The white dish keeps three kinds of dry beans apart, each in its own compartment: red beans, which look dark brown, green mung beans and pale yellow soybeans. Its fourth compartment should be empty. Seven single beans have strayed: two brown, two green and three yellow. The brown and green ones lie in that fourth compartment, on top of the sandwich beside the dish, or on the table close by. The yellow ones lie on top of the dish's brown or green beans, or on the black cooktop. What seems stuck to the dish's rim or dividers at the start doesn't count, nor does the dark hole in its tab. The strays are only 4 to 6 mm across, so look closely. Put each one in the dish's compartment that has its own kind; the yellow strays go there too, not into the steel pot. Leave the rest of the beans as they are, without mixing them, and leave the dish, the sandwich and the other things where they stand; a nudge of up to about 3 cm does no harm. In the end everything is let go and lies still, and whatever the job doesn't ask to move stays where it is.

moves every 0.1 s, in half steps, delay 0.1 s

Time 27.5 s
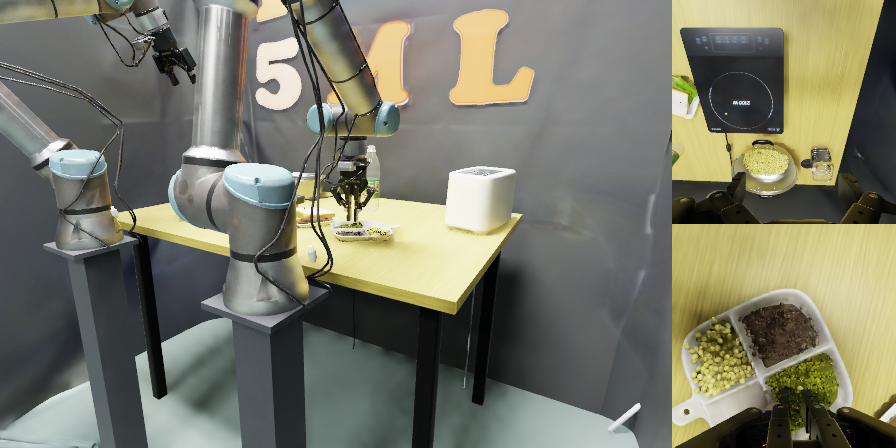C514 R510571527500600500405500532014 L379475588528587540415503553088

R497500506
R497500506
R496500505
R494500506
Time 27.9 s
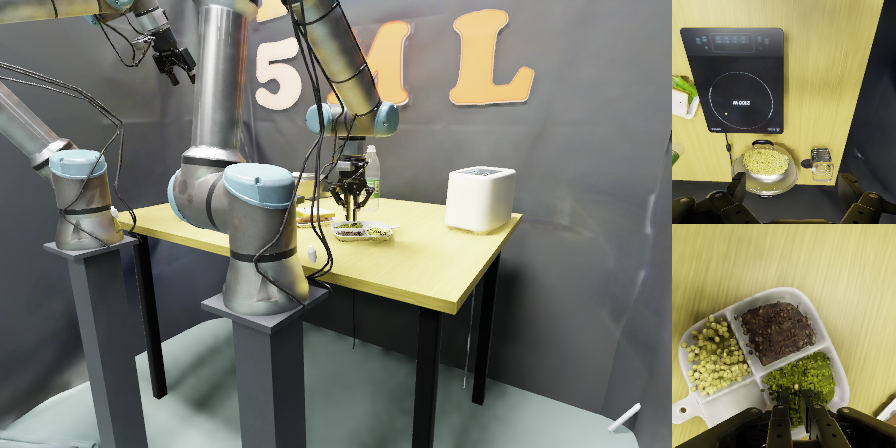C514 R510571528500600500405500532014 L379475588528587540415503553088

R496502505
R498502504
hold
hold
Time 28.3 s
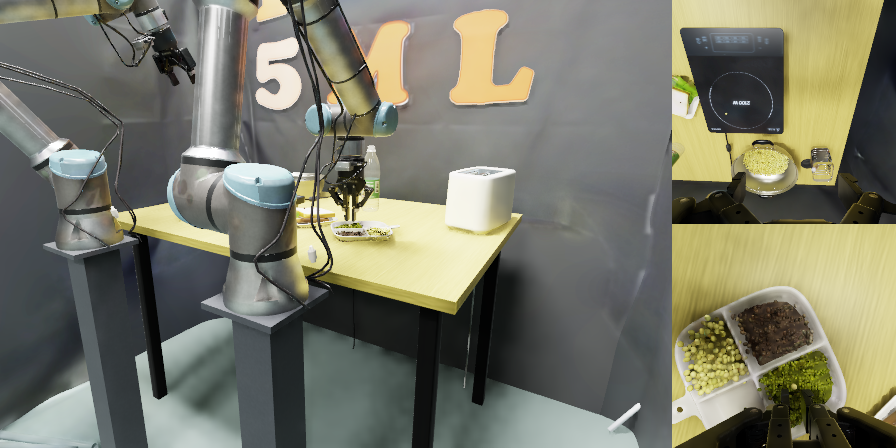C514 R509571528500600500405500532014 L379475588528587540415503553088

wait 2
R500502500
R498504497
R499508494
R498510492
R497512490
R497510490
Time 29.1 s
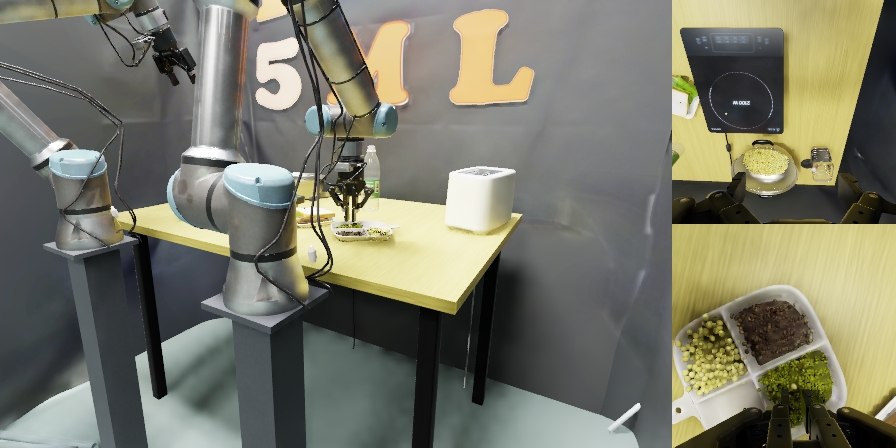C514 R509572529500600501405500532014 L379475588528587540415503553088

R497510490
R498510492
R498508492
R498508492
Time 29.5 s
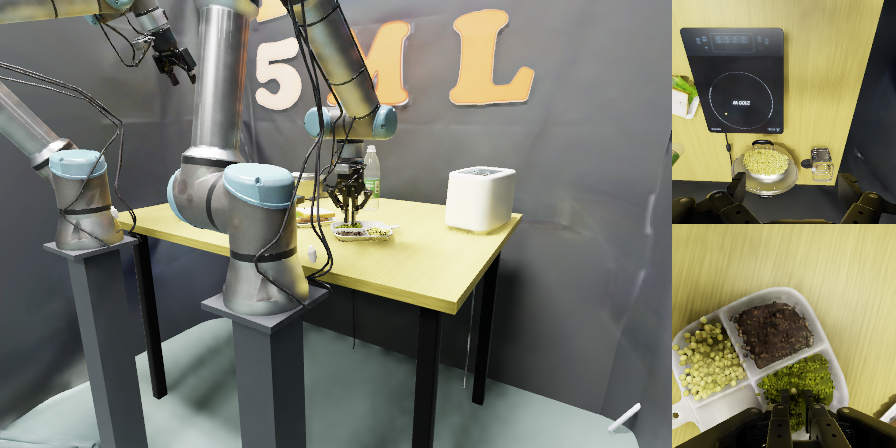C514 R509573528500600501405500532014 L379475588528587540415503553088

R498508492
R499508494
R499508494
R500508496
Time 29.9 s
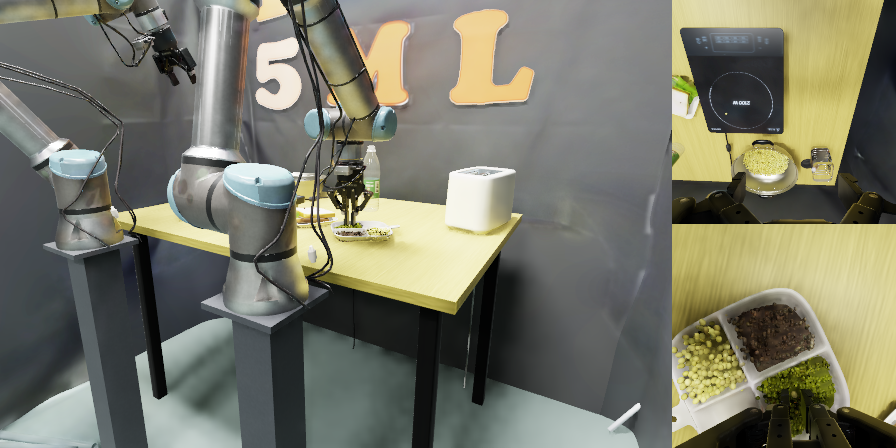C514 R509574527500600501405500532014 L379475588528587540415503553088

R498510497
R498510497
R498510497
R498508497
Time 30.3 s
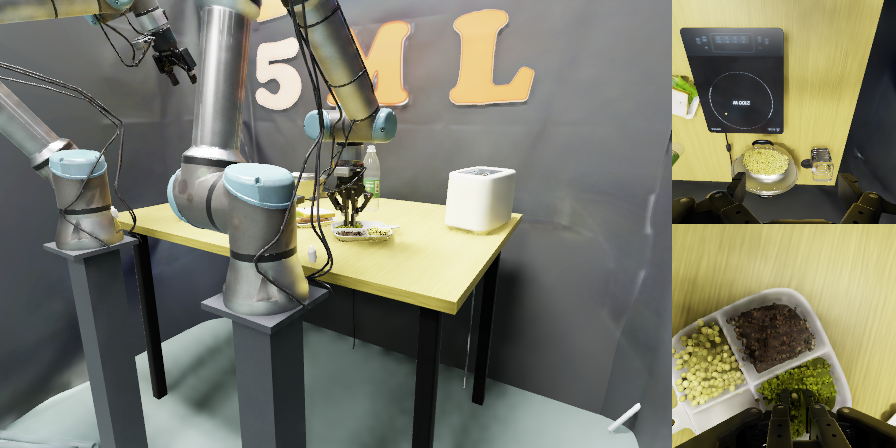C514 R509575527500600501405500532014 L379475588528587540415503553088

R498506497
R498504497
R498502497
hold
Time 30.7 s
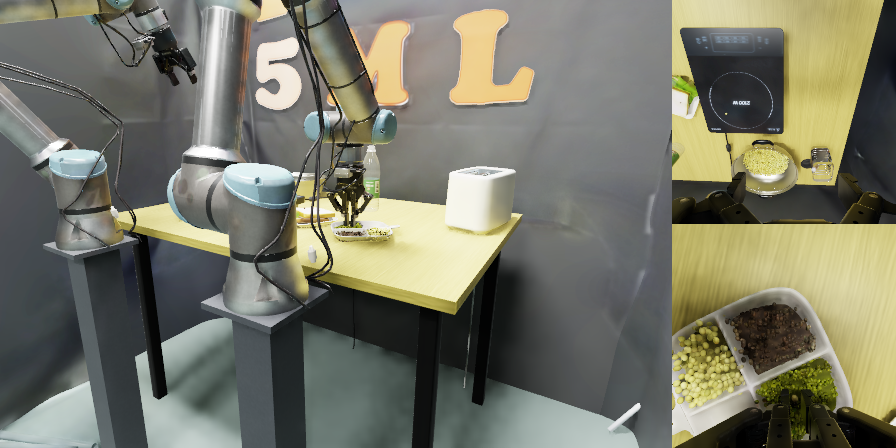C514 R509575527500600501405500532014 L379475588528587540415503553088

hold
hold
hold
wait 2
R500500500500502500486
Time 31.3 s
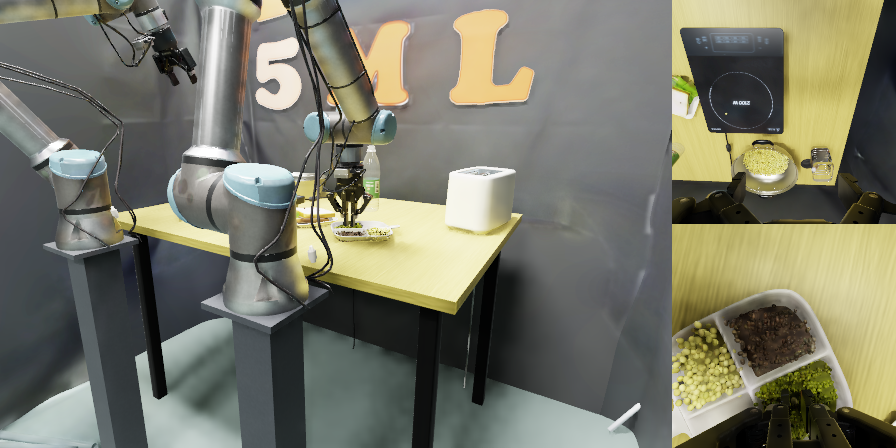C514 R508576527500600500405500532014 L379475588528587540415503553088

R500500500500502500486
R501500502500502500486
hold
R501500502500502500495
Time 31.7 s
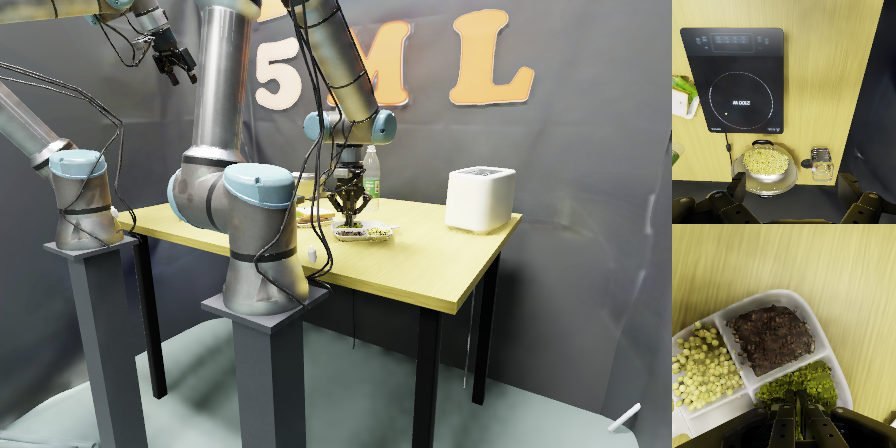C514 R508575527500600500405500532005 L379475588528587540415503553088

R501500502500500500495
R501500502500500500495
R502490499
R503478498
R511474491
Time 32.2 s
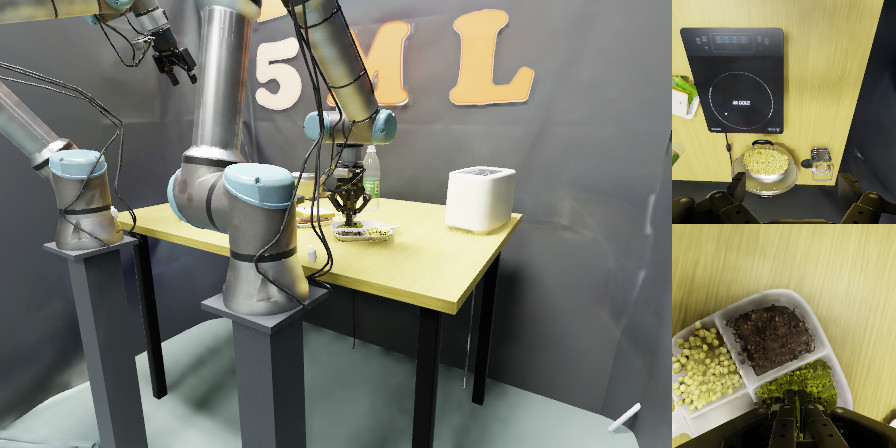C514 R508575527500600500406500533005 L379475588528587540415503553088

R520470486
R520476483
R527482479
R531488477
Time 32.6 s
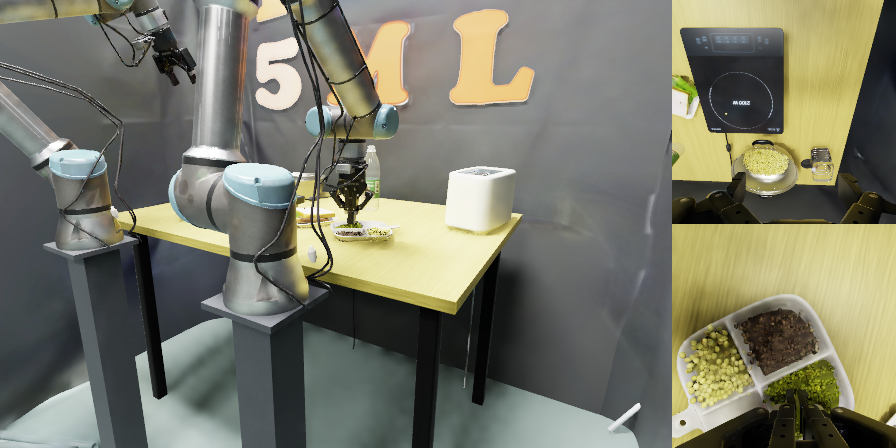C514 R510572525500600500406500533005 L379475588528587540415503553088

R535492473
R536496470
R536498470
R532498472
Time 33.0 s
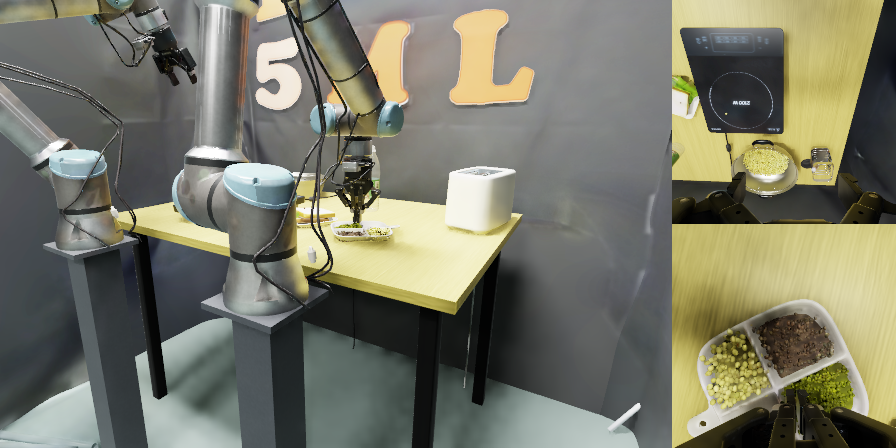C514 R514571523500600500406500533005 L379475588528587540415503553088

R532498475
R530500476
R526500478
R525502479
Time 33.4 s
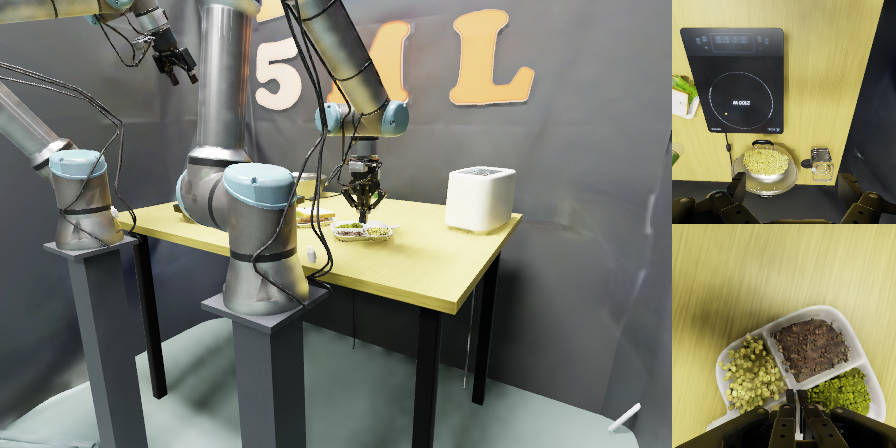C514 R518571520500600500406500533005 L379475588528587540415503553088

R521502481
R519502482
R519500484
R514500487
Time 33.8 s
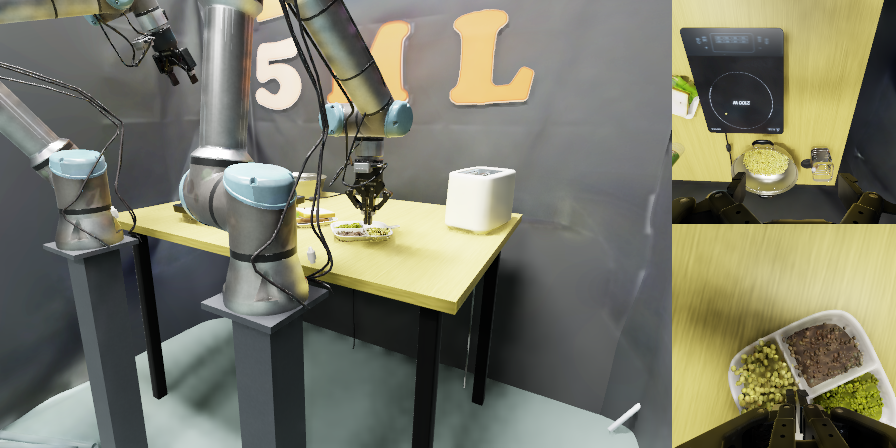C514 R521571517500600500406500533005 L379475588528587540415503553088

R513500490
R511502491
R511504491
R510504489
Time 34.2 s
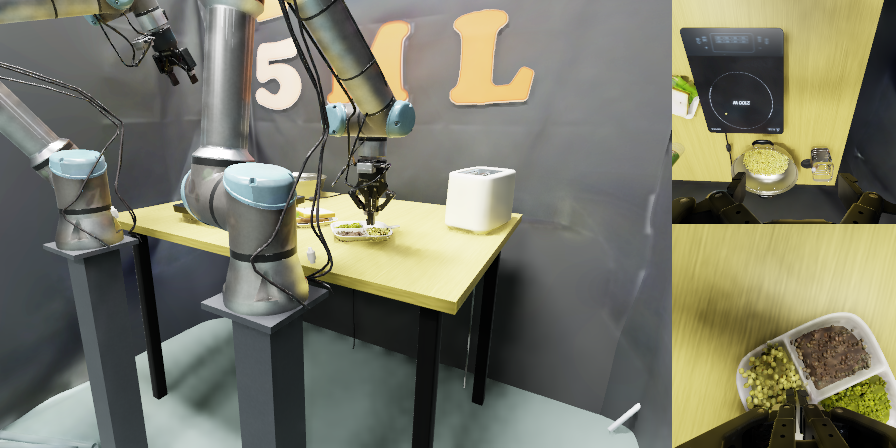C514 R523571516500600500406500533005 L379475588528587540415503553088

R508504491
R508504491
R507504492
R508504493
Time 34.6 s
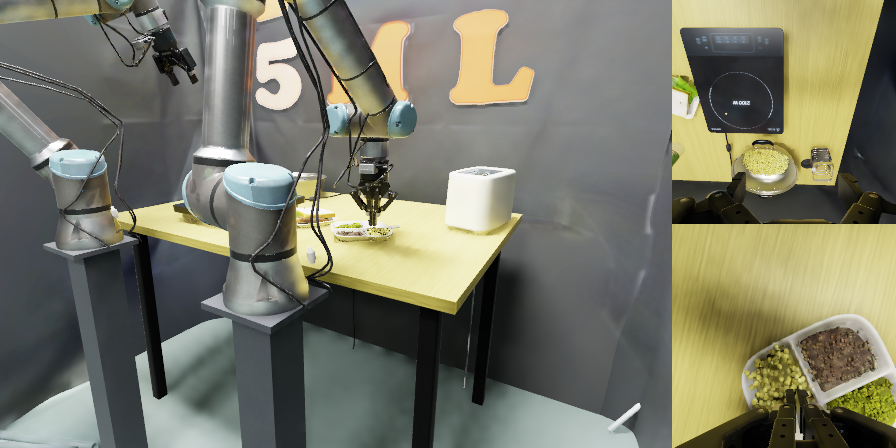C514 R524571515500600500406500533005 L379475588528587540415503553088

R506504494
R506504494
R504504495
R504506495
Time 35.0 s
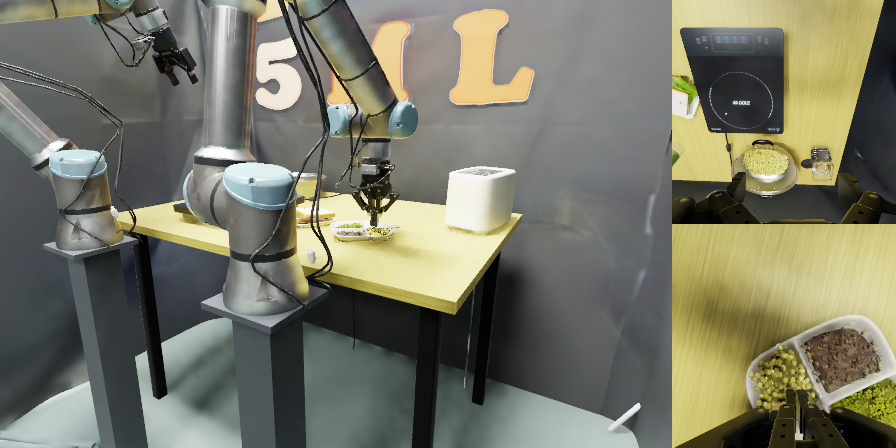C514 R525572515500600500406500533005 L379475588528587540415503553088

R502506496
R502508496
R501508495
R501508495
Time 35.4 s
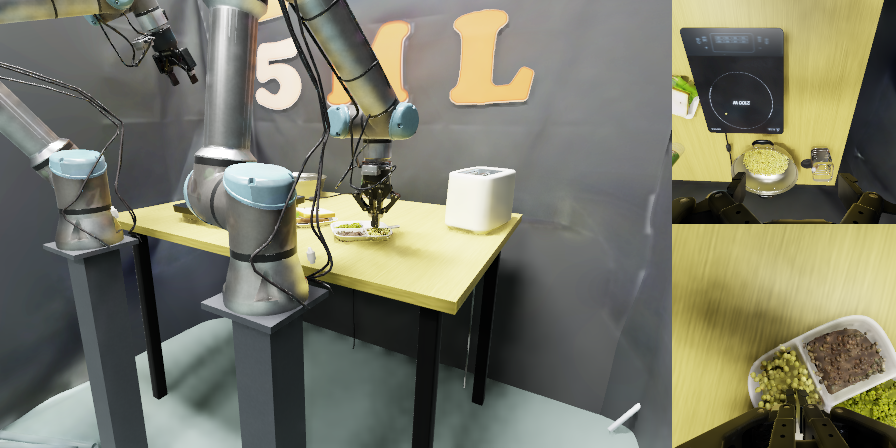C514 R526572514500600500406500533005 L379475588528587540415503553088

R501508495
R501508497
R501506497
R499504498
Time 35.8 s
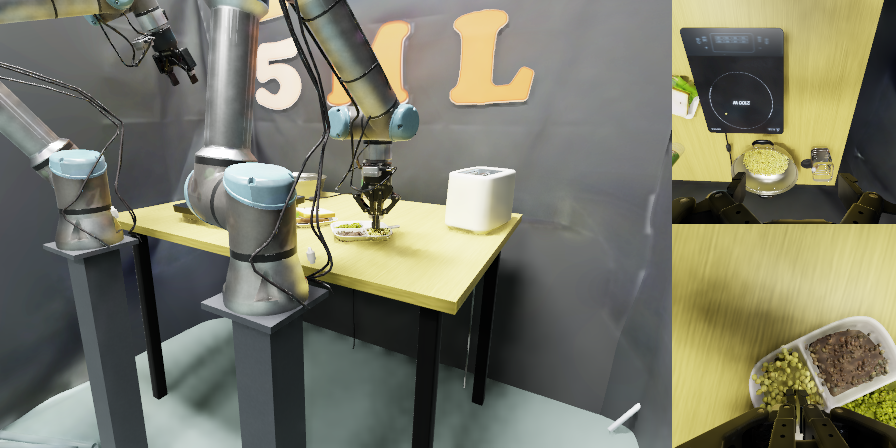C514 R526573514500600500406500533005 L379475588528587540415503553088

hold
hold
hold
R499500498500498500514
R500500500500498500507
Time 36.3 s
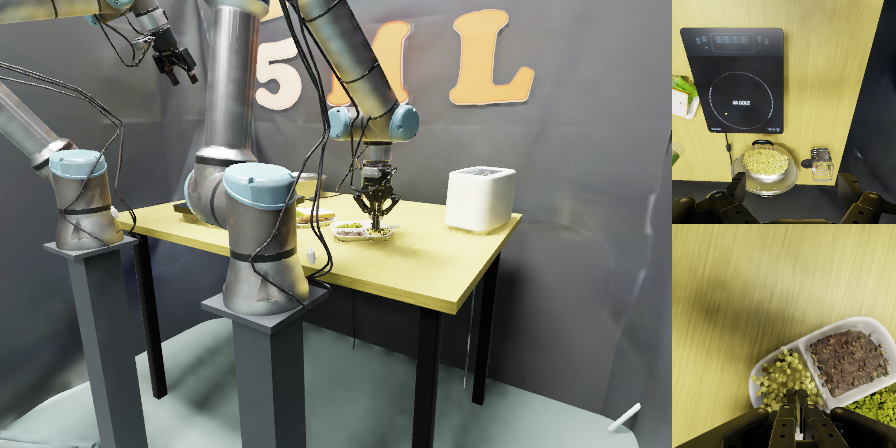C514 R526573514500600500406500533005 L379475588528587540415503553088

R500498500500498500507
R500496500500500500507
R501492506
R500488512
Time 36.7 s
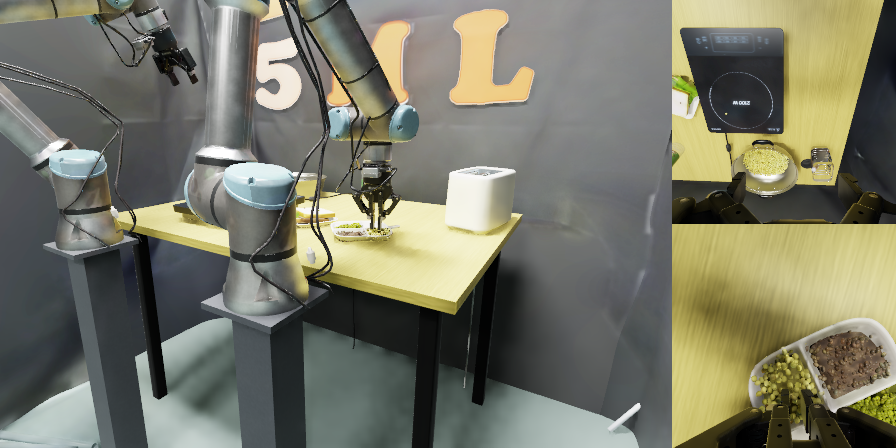C514 R526573513500600500405500532013 L379475588528587540415503553088

R500486523
R499484533
R498486540
R498490540
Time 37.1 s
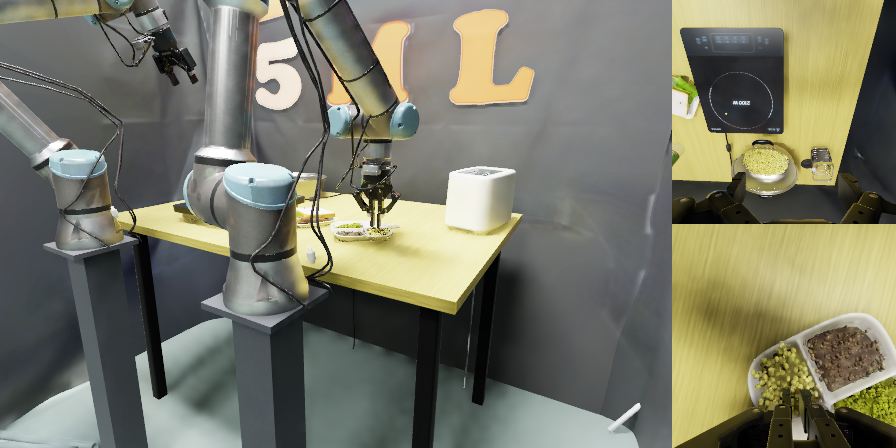C514 R526572516500600500405500532012 L379475588528587540415503553088

R498492540
R499496538
R498498536
R499498533
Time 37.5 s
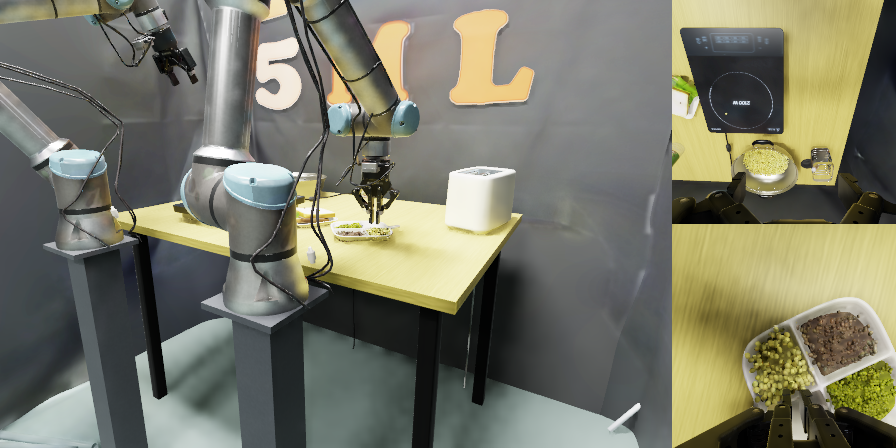C514 R526571520500600500405500532012 L379475588528587540415503553088

R498500532
R498500529
R499500526
R499500522
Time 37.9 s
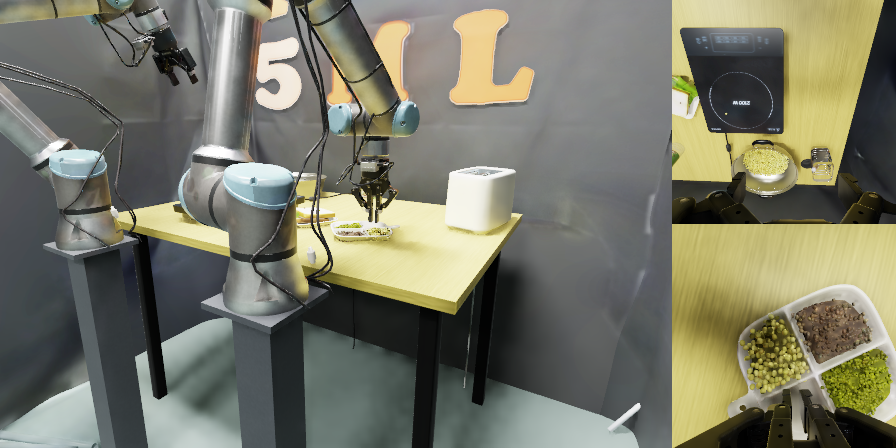C514 R525571524500600500405500532012 L379475588528587540415503553088

R499500519
R498500517
R500500516
R500500516
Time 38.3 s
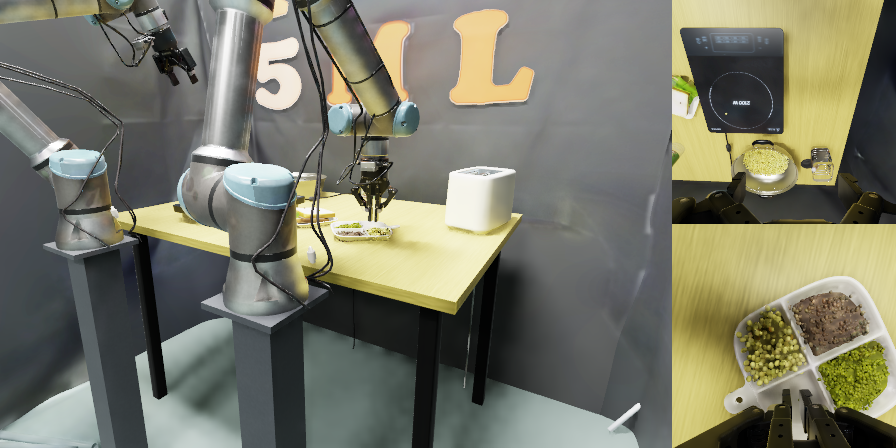C514 R525571526500600500405500532012 L379475588528587540415503553088

R499500514
R499500514
R498500513
R500500512
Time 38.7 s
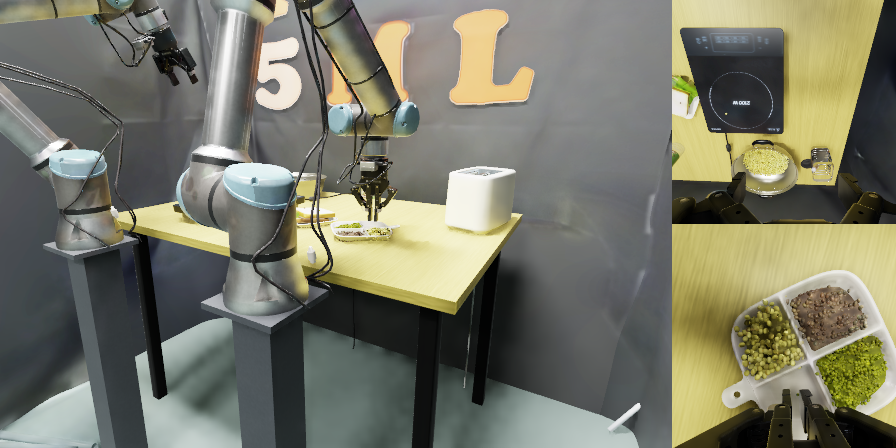C514 R525571528500600500405500532012 L379475588528587540415503553088

R499500510
R499500510
R499500510
R501502509
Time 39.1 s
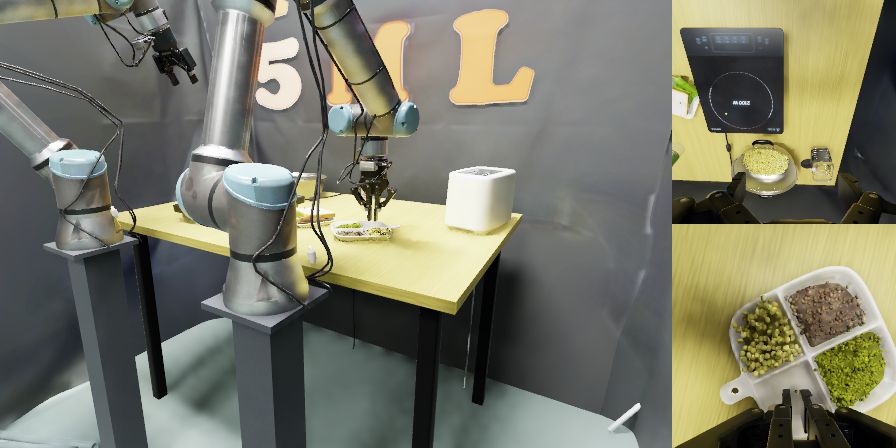C514 R525571529500600500405500532012 L379475588528587540415503553088

R501502509
R501502509
R501504509
R501504509
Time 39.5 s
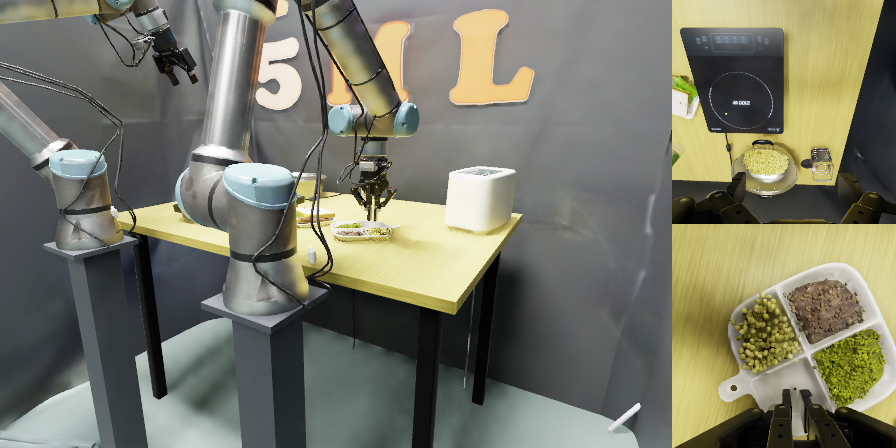C514 R525572530500600500405500532012 L379475588528587540415503553088

R499504510
R501502509
R500502507
R500500504
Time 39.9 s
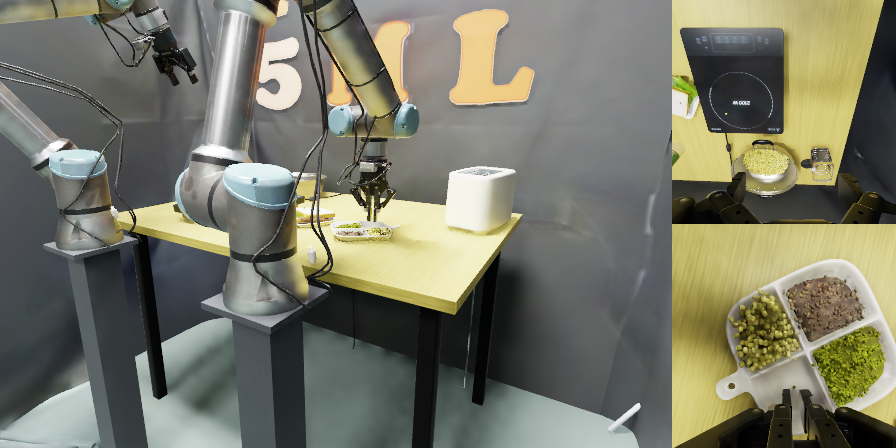C514 R525572530500600500405500532012 L379475588528587540415503553088

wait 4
R500504500
R499510498
R498514497
R497516495
R496518493
